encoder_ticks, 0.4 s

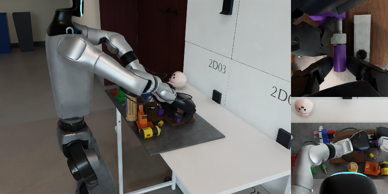R joints -54 -41 74 14 15 51 -10, 353 -132 26, -11 25 -96, 99 4 -10, 17, tips -14 73 126, -14 99 123, -50 44 59. L joints -82 9 -127 34 5 10 34, 337 -55 30, 30 3 -95, 9 -100 0, 12, tips 7 74 121, 9 93 127, 46 41 54. Camera -90 -920 514, 34 85 -40, 93 -37 1
1430,1576,2888,2205,2220,2626,1937,17,-14,73,126,-14,99,123,-50,44,59,1119,2149,601,2431,2108,2157,2432,12,7,74,121,9,93,127,46,41,54

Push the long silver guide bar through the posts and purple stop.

1486,1569,2858,2150,2211,2630,1824,0,-14,73,126,-15,99,124,-50,44,58,1106,2134,589,2446,2111,2142,2410,0,7,74,121,9,93,127,46,41,54
